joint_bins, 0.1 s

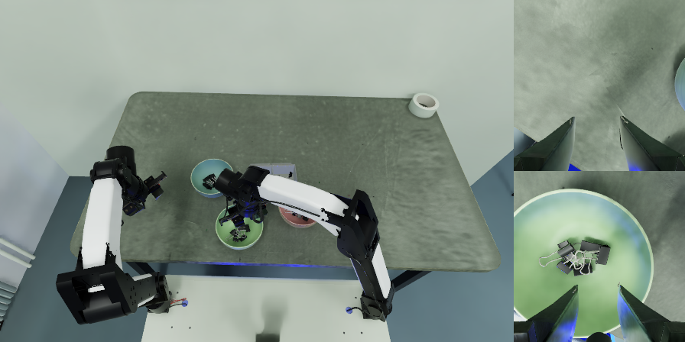R joints 61 119 105 -70 3 32, 219 64 102, 7 5 -100, 48 -88 -2, 29. L joints 13 69 64 -69 4 -29, 238 345 163, 24 0 -97, 65 -74 16, 35. Camera -162 34 922, 56 0 -83, 2 -100 1

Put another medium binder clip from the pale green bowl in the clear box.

129 128 128 128 129 127 87 128 128 128 128 128 128 99
